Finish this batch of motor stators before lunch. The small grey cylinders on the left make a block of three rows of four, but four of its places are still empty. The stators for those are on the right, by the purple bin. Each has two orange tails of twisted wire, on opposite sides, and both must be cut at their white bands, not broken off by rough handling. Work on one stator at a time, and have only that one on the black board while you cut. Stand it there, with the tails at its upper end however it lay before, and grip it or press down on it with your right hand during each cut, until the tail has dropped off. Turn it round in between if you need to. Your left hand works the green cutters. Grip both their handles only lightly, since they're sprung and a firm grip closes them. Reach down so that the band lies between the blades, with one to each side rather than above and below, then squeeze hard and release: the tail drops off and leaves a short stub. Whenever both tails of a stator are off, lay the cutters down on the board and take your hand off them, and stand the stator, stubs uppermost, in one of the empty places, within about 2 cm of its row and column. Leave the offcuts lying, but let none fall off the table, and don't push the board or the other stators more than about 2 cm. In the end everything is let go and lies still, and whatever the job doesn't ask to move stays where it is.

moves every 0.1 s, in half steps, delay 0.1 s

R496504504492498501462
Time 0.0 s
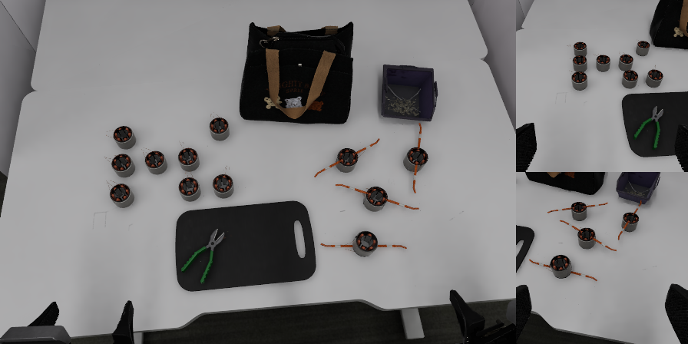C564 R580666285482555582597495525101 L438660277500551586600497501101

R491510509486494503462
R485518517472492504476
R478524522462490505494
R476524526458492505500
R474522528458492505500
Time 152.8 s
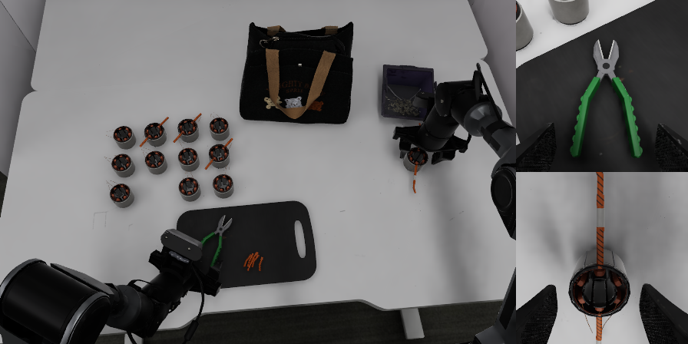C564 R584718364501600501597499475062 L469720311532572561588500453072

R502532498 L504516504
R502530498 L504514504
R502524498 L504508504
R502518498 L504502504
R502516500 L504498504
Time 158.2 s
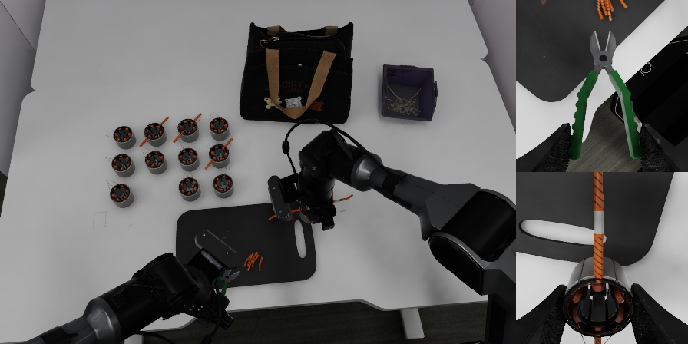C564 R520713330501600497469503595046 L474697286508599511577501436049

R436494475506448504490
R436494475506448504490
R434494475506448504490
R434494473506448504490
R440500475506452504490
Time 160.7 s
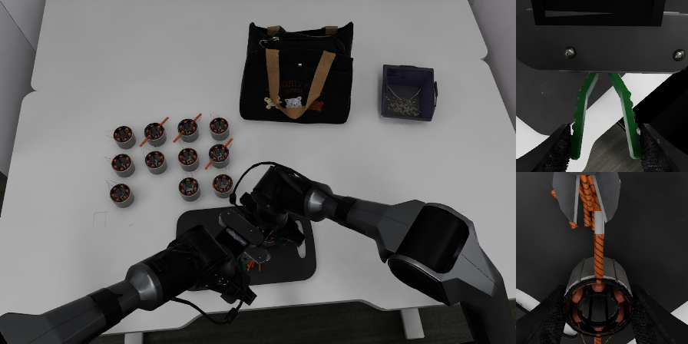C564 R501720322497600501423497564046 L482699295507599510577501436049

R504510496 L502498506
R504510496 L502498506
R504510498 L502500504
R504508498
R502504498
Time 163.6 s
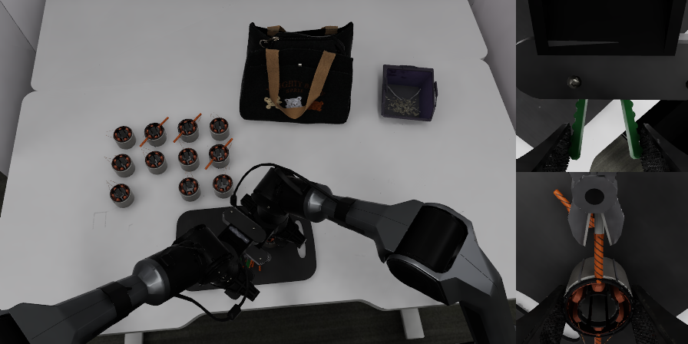C564 R501721321498600501423498564046 L484702297509599512577501436049

L494506496
L494506496
L494506496498500502460
L496504498498500502460
L498502498498500502465
L498500500500500500480
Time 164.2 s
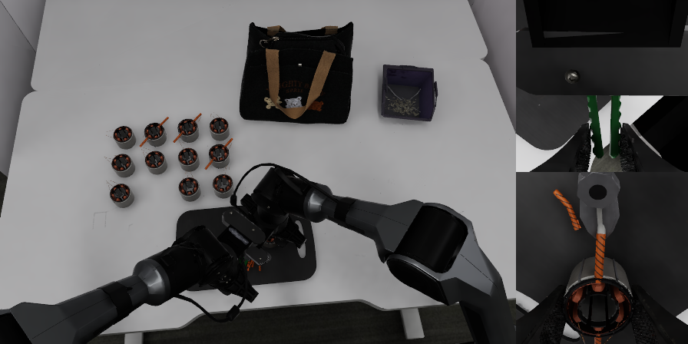C564 R501721321498600501423498564046 L483703297508599511576501436021

L500500500500500500480
L500500498500500500480
L498498498
R504502498
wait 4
R502486498 L496496496500498500527
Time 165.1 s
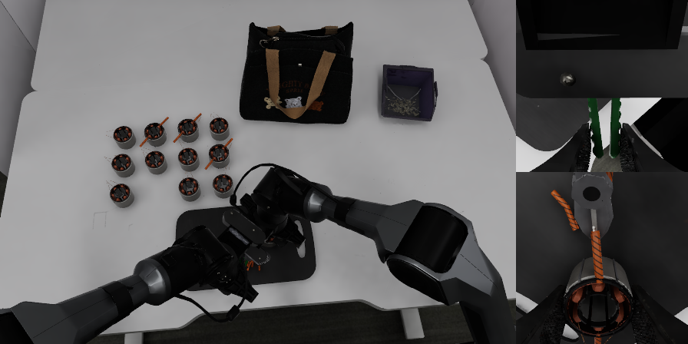C564 R501721322497600501423497564046 L483703297508599511576501435021

R502470498 L494492494500498500527
R500472500 L492478493500500500519
R500474500 L492466493
R494474506 L496470498
R491474507 L504468504
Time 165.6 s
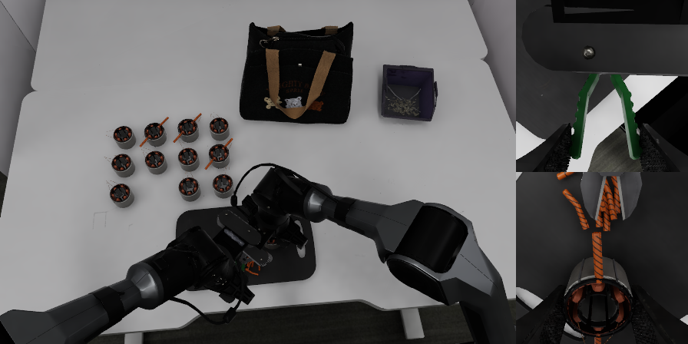C564 R502721320500600500423500564046 L481701295507599510578501437048

R489474507504500504490 L507466511
R489474507504500504490 L509470511
R492480505502546504490 L509480509
R496488504500590504490 L510486505
R498496502498624504490 L510490505
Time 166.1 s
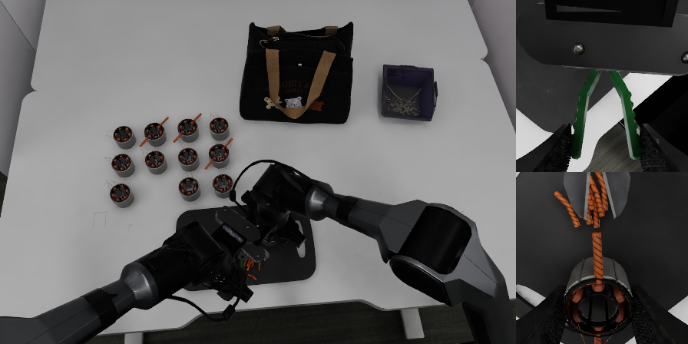C564 R501718321498600501431498573046 L481697295506599510577502437048

R498498500498634504490 L510490507
R500500500498638502490 L510490507
R500500498496638502490 L508492505
R500502498496638502490 L506494502
R498502498496638502490 L502496500
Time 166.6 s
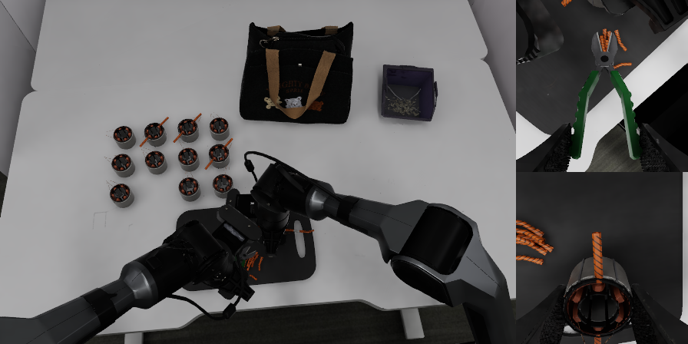C564 R502718322499600501519499598046 L482696296508599511577501436048

R498500498498638504490 L500498500
R498502498498638504490
R496502498496636504490
R498502496496636502490
R498502496496638502490
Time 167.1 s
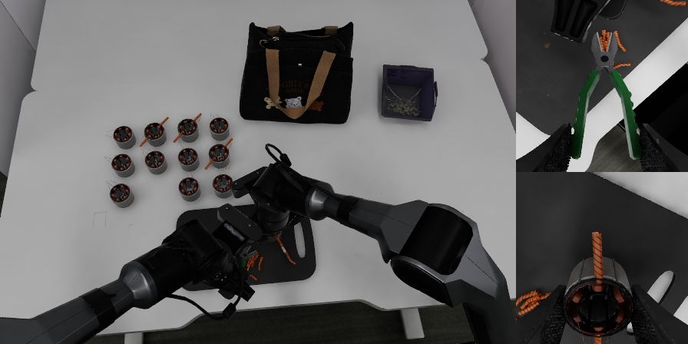C564 R502718323500600501592500540046 L482696296508599511577501436048

R496502496496640504490
R494504494496638504490
R494504494496638504490
R494504494496594502490
R496504494496548502490
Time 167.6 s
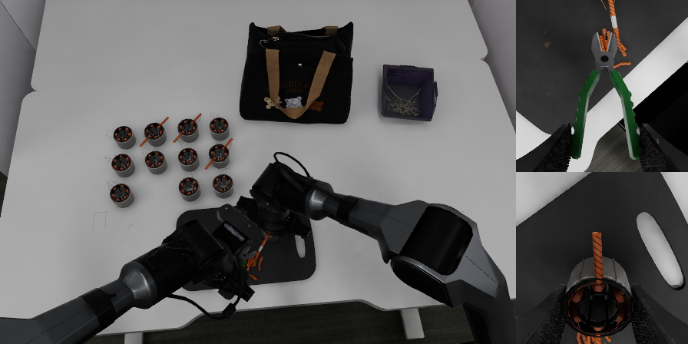C564 R503717323500600501585501448046 L482696296508599511577501436048

R496506494496514500490
R496508494
R498514494
R498522494
R498528494
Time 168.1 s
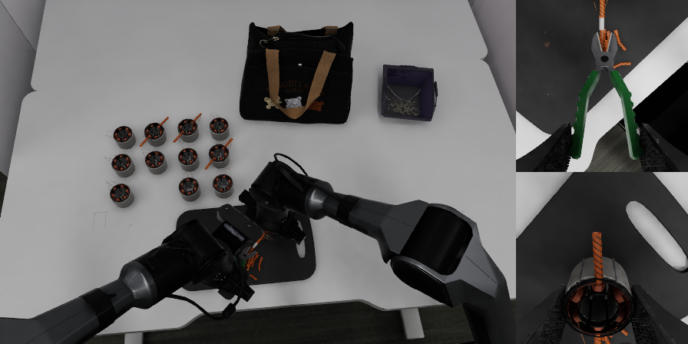C564 R502717323499600501578501437046 L482696296508599511577501436048

R500530494
R500532494
R500532494
R500526494
R500520494
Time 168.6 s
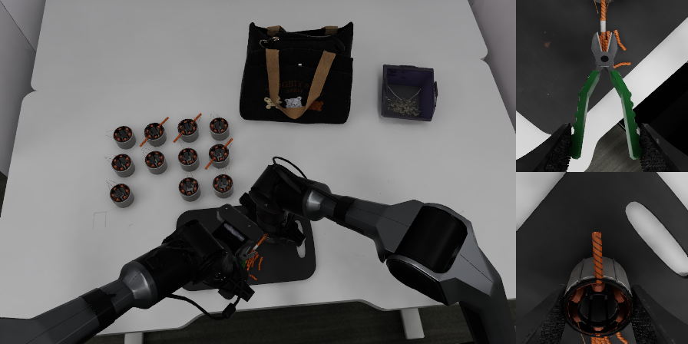C564 R503720322500600500578500437046 L482696296508599511577501436048

R500516494
R500516494
R500516494
R500516494
R500514494
R500508496
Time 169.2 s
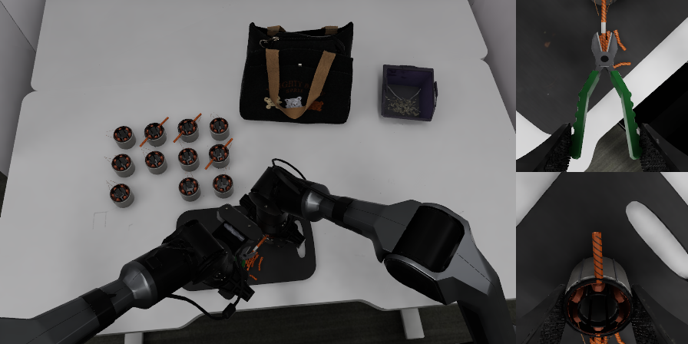C564 R503721322500600500578500437046 L482696296508599511577501436048

R500506496
R500506496
R500506498
R500506498
R500506498
R500506498
R500504498
R500504498
R500504498
R500504498
R500504498 L506512506
R500504498 L507520511
R500504498 L511524513
R500504498 L509522511
R500504498 L507522509
R500504498 L505522508
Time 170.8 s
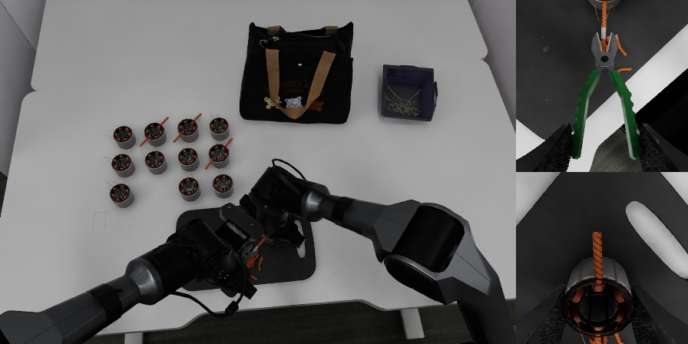C564 R503721322500600500578500437046 L483698297508599511577501436048

R500504498 L505524508
R500504498 L506526506
R500504498 L506528506
R500504498 L502524504
R500504498 L500520502
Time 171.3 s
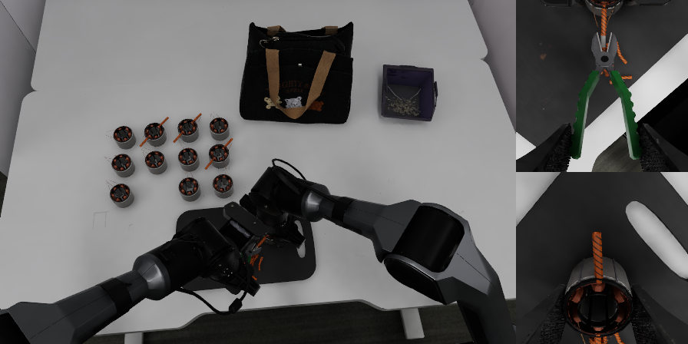C564 R503721322500600500578500437046 L484701299509599511577500436048

R500504498 L498516498
R500504498 L496514498
R500504498 L496514498
R500504498 L496514498
R500504498 L498512498
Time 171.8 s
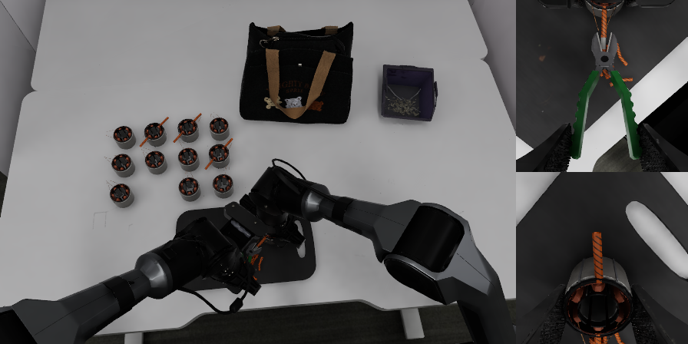C564 R503721322500600500578500437046 L484702299508599511577500436048

R500504498 L498506498
R500504498
R500504498
R500504498
R500504498 L500500500500500500460
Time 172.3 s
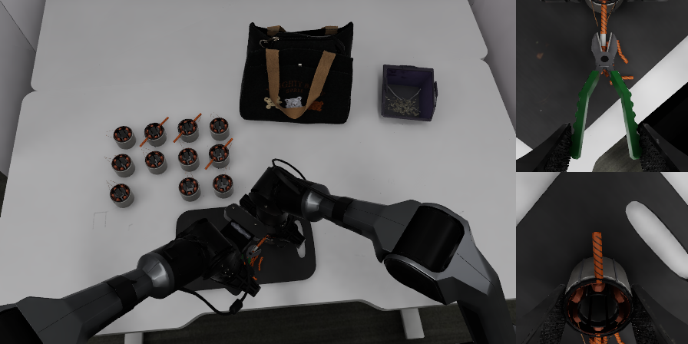C564 R503721322500600500578500437046 L484703299508599510577500436048

R500504498 L500500500500500500460
R500504498 L500500500500500500466
R500504498 L500500500500500500480
R500504498 L500500500500500500480
L500500500500500500480
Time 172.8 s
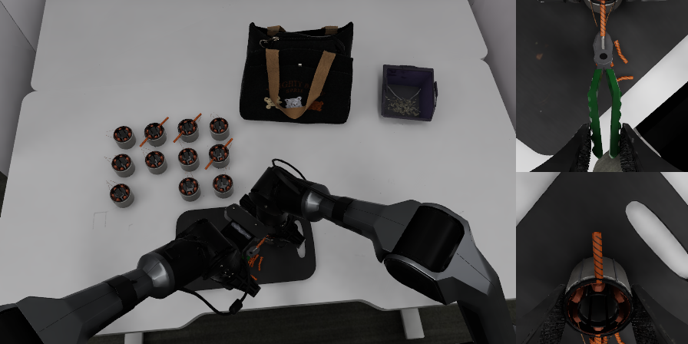C564 R503721322500600500578500437046 L484703299508599510576501435021

R500504498
R500504498
R500504498
R500504498
R500504498
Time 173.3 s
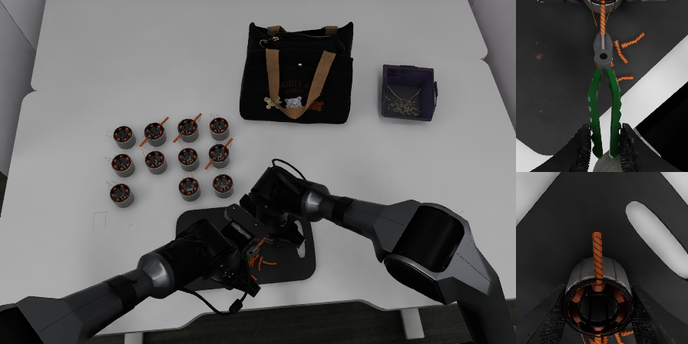C564 R503721322500600500578500437046 L484703299508599510576501435021

R500504498
R500504498
R500504498
R500504498 L496494496500498500527
R500504498 L493488491500498500527
R500504498500500500518 L488480493504498494519
R500504498500500500518 L484472497509498491500
R500486498500500500514 L481482507520494479500
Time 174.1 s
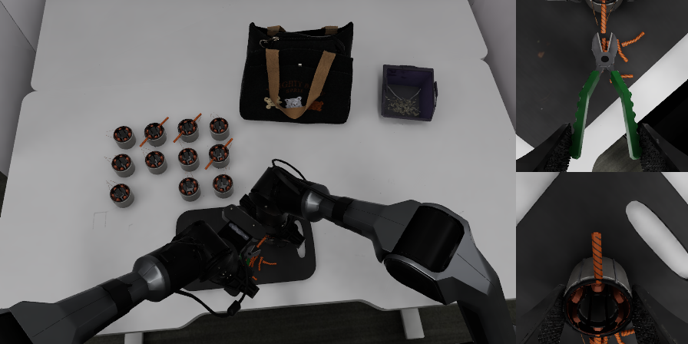C564 R502723321500600500577500437060 L483701298510599512577500437048

R502458504 L481496517528492472500
R516430505 L484508523535492466500
R530406506 L486510529537492467500
R527416508 L494504524528494476500
R550436506502498500500 L496504524526494480500
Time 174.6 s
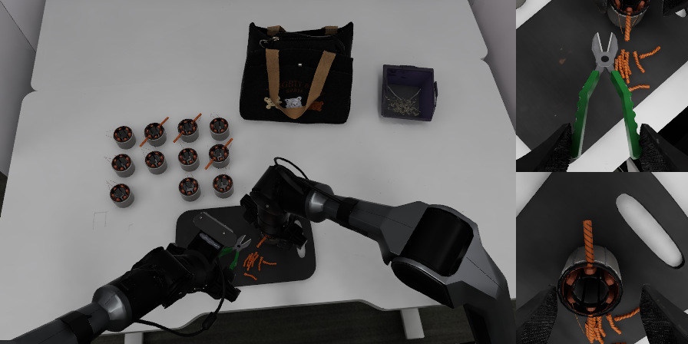C564 R503716320500600499577500437062 L478703300524593530581498441048

R574454503 L494506526526492480500
R586458502500494498500 L488510527528492480500
R588458505 L486512529527492482500
R586460504504496502500 L486516529527492484500
R584464504506498504500 L488520529525492486500
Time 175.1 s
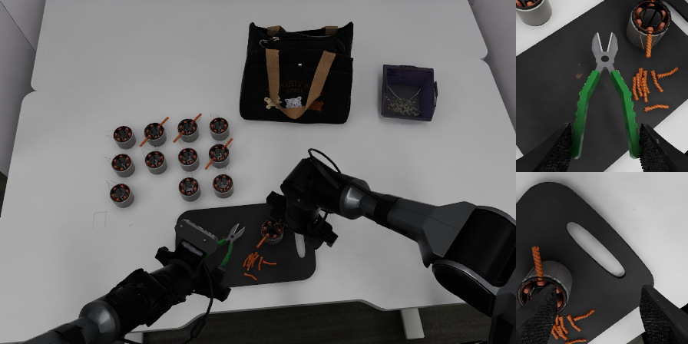C564 R518710318502600497578497438062 L475707304533583545584497446048

R586470504506500504500 L486528529523492492500
R582474504 L484528529521490493500
R574478505 L484524527516492495500
R558480506 L488518521514494495500
R546480507 L491520517512494497500
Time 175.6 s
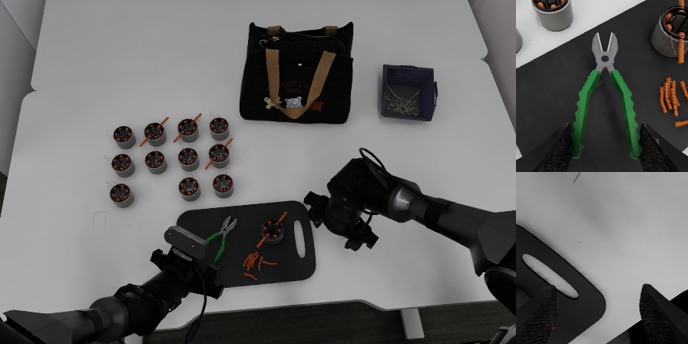C564 R534708317501600498578498437062 L471713309534575556587498451048

R538482507504500502500 L493524514510496499500
R534482506 L493524514508498499500
R530484506 L493520512508496499500
R525484508 L495516510506498498500
R517482509 L497508508
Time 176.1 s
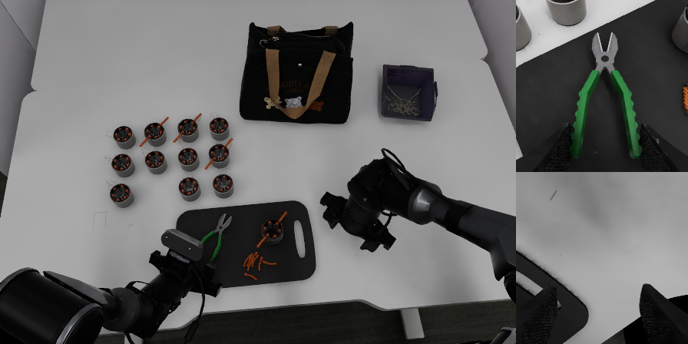C564 R541708317501600498578498437062 L469718311533572561588499453048

R511482509 L500508506
R507482509 L500510502
R505482508 L502514502
R505484508 L502512502
R505484508 L502506502
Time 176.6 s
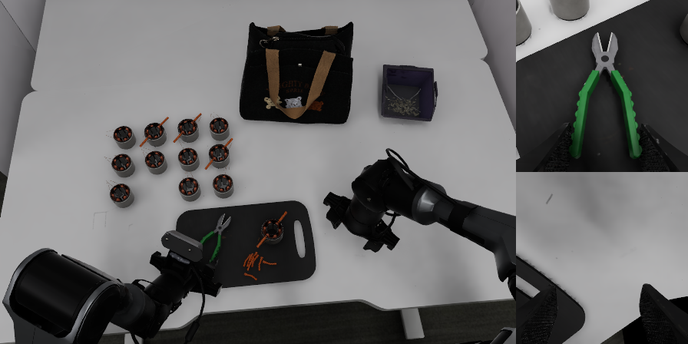C564 R542707317500600498578498437062 L469721311532572562589500454048

R505486508
R504490506
R502494504
hold
hold
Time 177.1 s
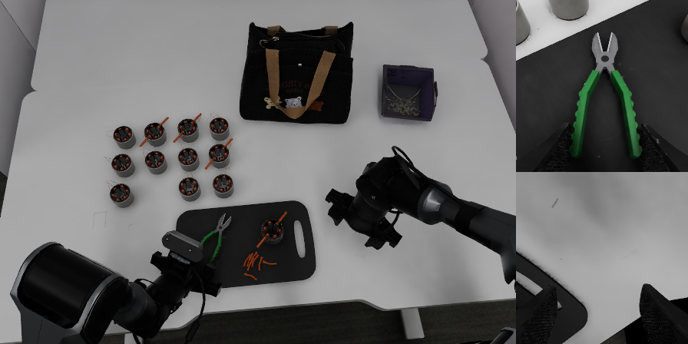C564 R542706318499600499578500437062 L469721312533571562589500454048

L500500498502500500522
L500500498502500500522
L500500500500500500511
hold
hold
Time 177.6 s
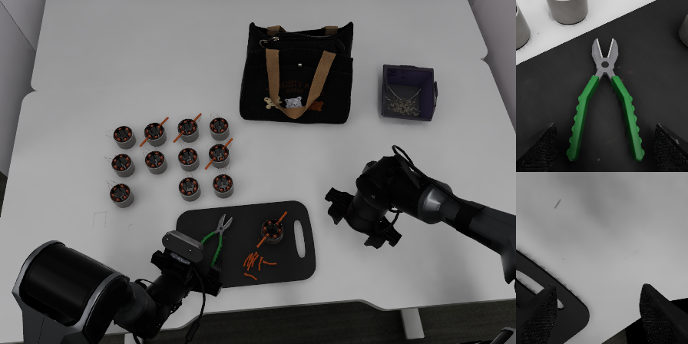C564 R542706318499600500578501437062 L469721312533570563588500453070

L498504498
L498502498
hold
hold
hold
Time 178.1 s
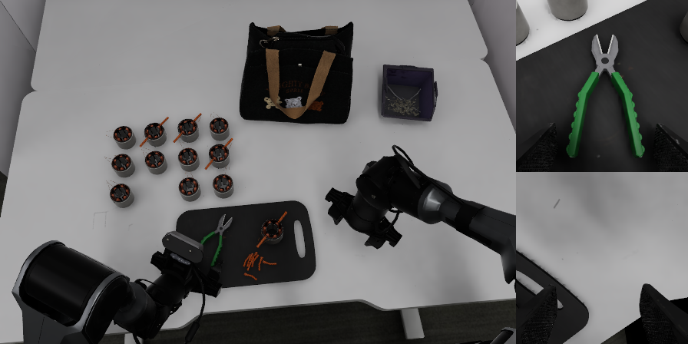C564 R542706318499600500578501437062 L469722312533571562588500453070

hold
hold
L508478503
L516458505500504500500
L549442516494512500493
L580434530488518499493
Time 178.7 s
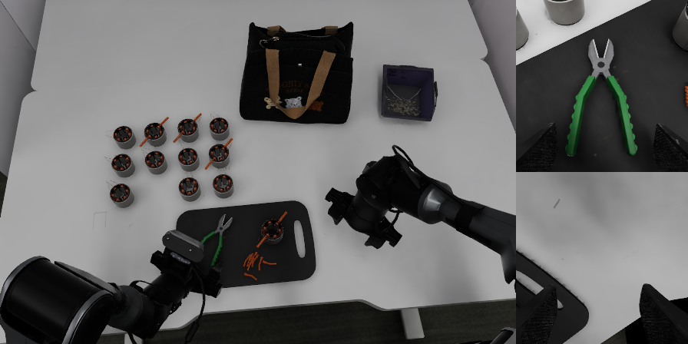C564 R542706318499600500578501437062 L470718311533572561588500452068

L594446533482520505500
L592462529477518510500
L581474522479516512500
L573486519479512514500
L563500517479508516500
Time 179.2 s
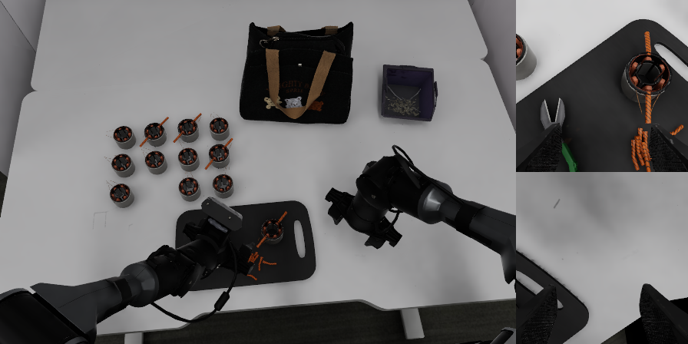C564 R542706318499600500578501437062 L488709318537580547581497441063

L553506514483506517500
L541506513487504517500
L533504512489506513500
L523502508493502508500
L522502506494502506500
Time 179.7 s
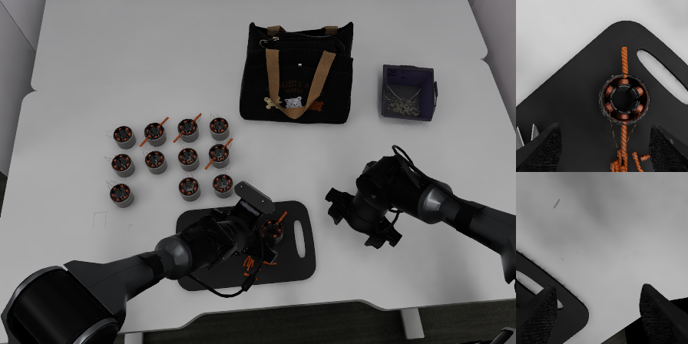C564 R542706318499600500578501437062 L496710320529588536578499438063

L524504506494500506500
L526504506496502506500
L526502506496502506500
L523504508496502506500
L521502508496502506500
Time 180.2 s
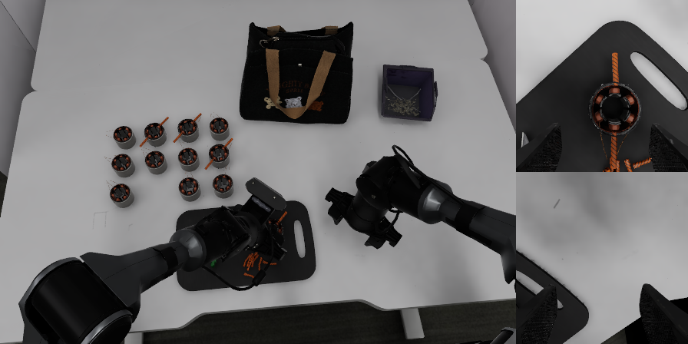C564 R542706318499600500578501437062 L499711321526591532578500437063

L516502505
L512500503
L510498503
L510498503
L510498503
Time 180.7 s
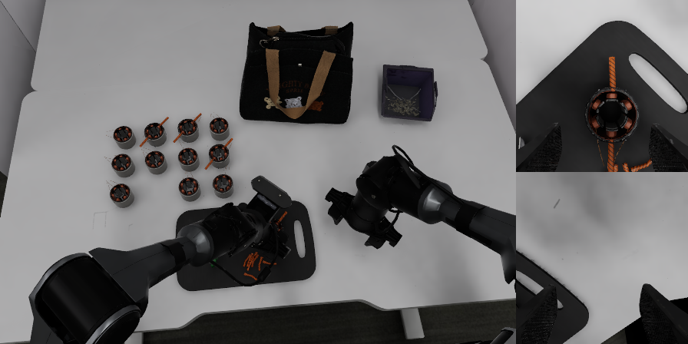C564 R542706318499600500578501437062 L501712321524592530577501437063

L508498503
L504500502
hold
hold
hold
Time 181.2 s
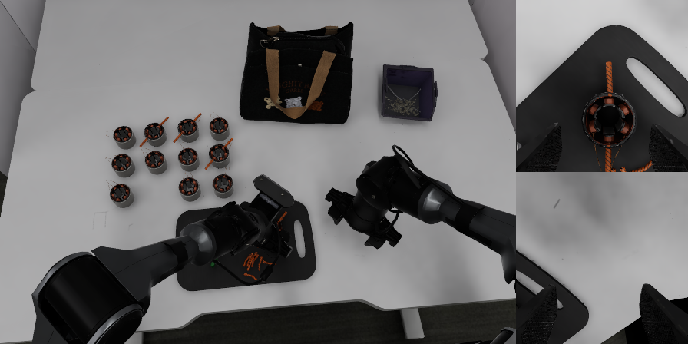C564 R542706318499600500578501437062 L502712322524592530577501436063

hold
L506512504
L510524507
L512528507
L510518507
L509512509
L509510509
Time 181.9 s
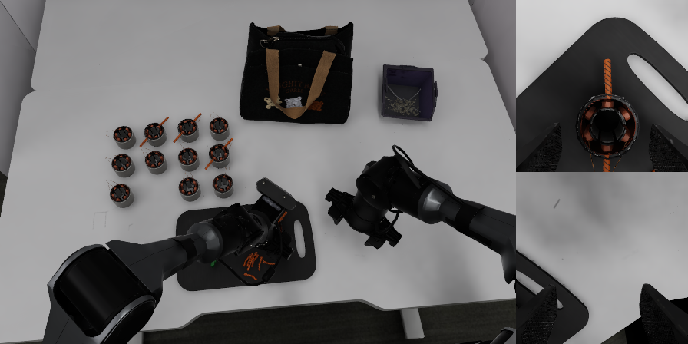C564 R542706318499600500578501437062 L502716322523593529577501437063

L509512509502498498500
L509514509
L511514509
L509514509
L508506507
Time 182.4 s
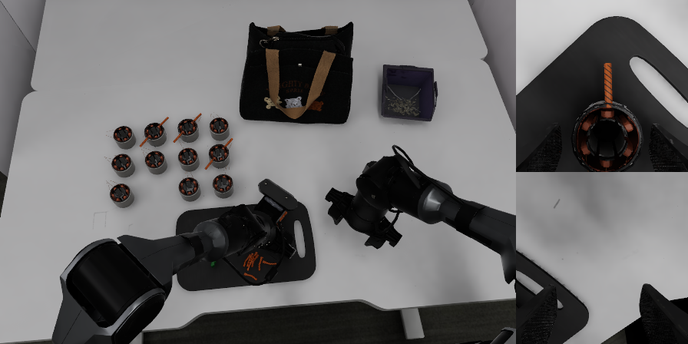C564 R542706318499600500578501437062 L503720323522593529578501437063

L506502504
L506498504
L506498504
L506498504
L506496504
L504496502500500498460
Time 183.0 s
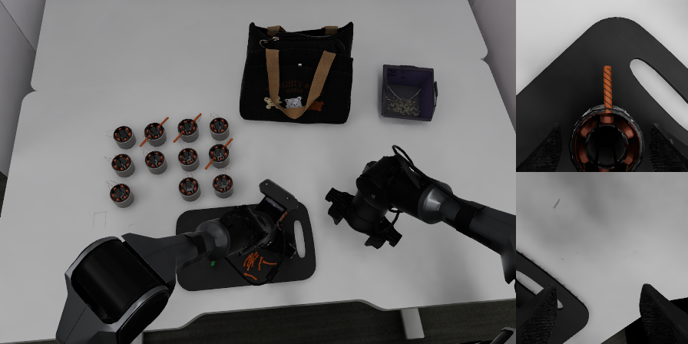C564 R542706318499600500578501437062 L504721323523593530578501437063

L502498502500500498460
L502500500500502498460
L500500500500500498460
L500500500500500498460
L500500500500498498460
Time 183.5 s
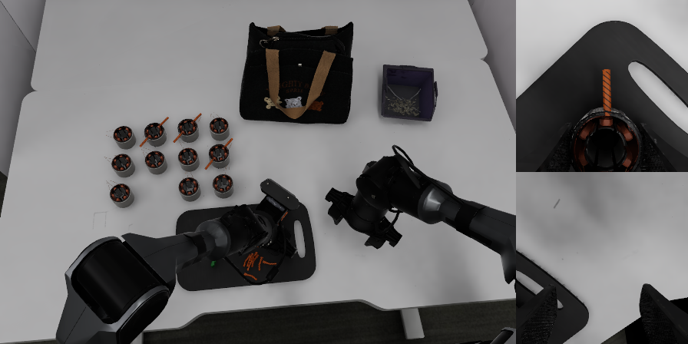C564 R542706318499600500578501437062 L504720324523593530577501437046

hold
hold
hold
hold
L498480500
L500460500
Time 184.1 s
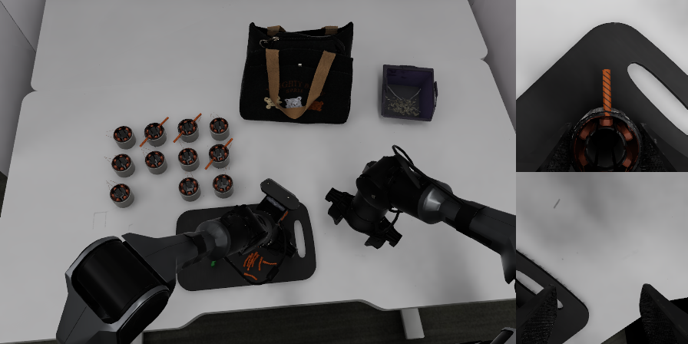C564 R542706318499600500578501437062 L505720324524592530577501437046

L486436505498500502490
L473412514
L452424527502502504490
L433444533
L421462532502500506490
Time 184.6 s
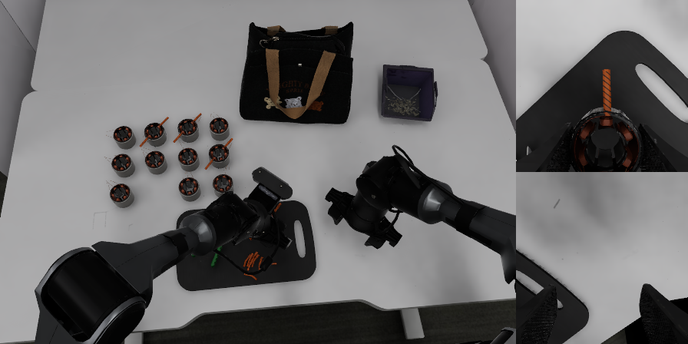C564 R542706318499600500578501437062 L498710326522593529578501437046

L444474520
L443480518
L434482519498502504490
L422482524
L441484518
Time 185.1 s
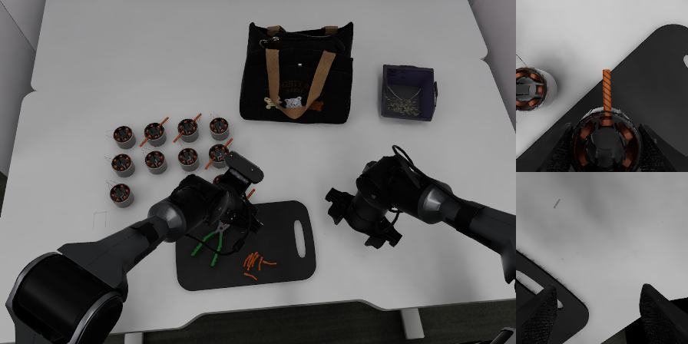C564 R542706318499600500578501437062 L486707332521593529579502438046

L441486516498502502490
L435486517
L424486522498500502490
L443486516
L443486518
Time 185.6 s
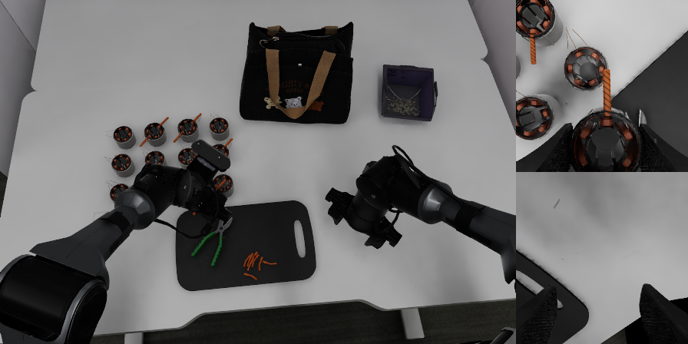C564 R542706318499600500578501437062 L471707336519594528580502440046

L438486523
L426486529502502500490
L446484524
L446490524
L440496526500502498490
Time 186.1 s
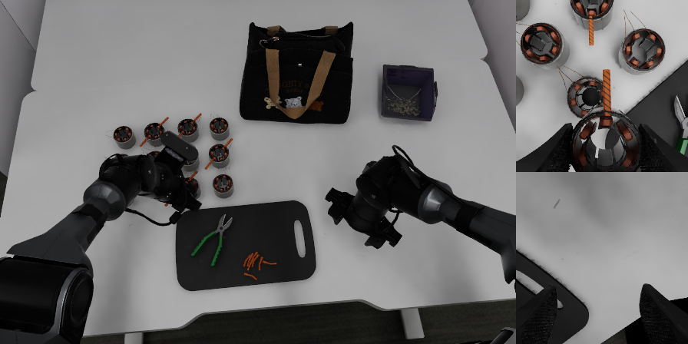C564 R542706318499600500578501437062 L458706341519594529580502441046

L428498529
L446498522
L452512521500504496490
L454524521500504496490
L463522517500504496490
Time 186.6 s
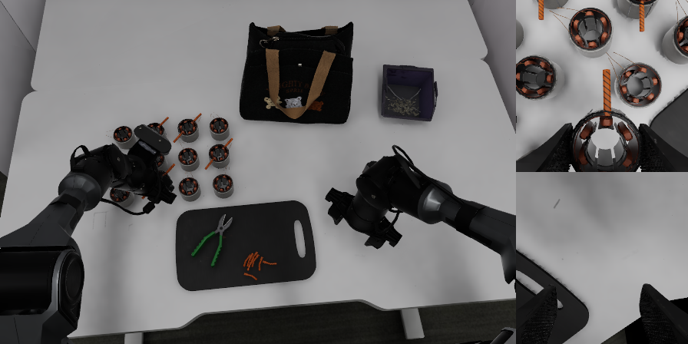C564 R542706318499600500578501437062 L445709346520594529581501441046

L479526514
L493528512
L501530510
L504530504
L504526498
